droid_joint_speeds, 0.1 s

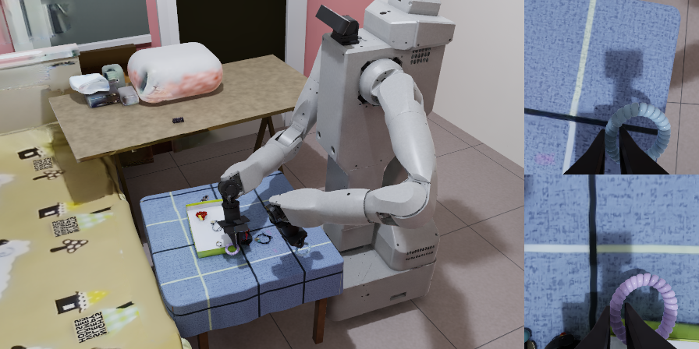R joints -26 0 40 77 51 -38 81, 542 169 51, -1 37 -93, 100 4 0, 11. L joints 54 66 -87 -110 -12 -36 79, 345 266 76, -41 -7 -91, -18 98 0, 11. Camera 916 1507 1299, -27 -78 -56, -94 33 0

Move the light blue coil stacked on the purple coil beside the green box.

[-0.26, 0.11, 0.06, -0.48, -0.22, 0.07, -0.23, 0.94, 0.00, 0.00, 0.00, 0.00, 0.00, 0.00, 0.00, 0.94]
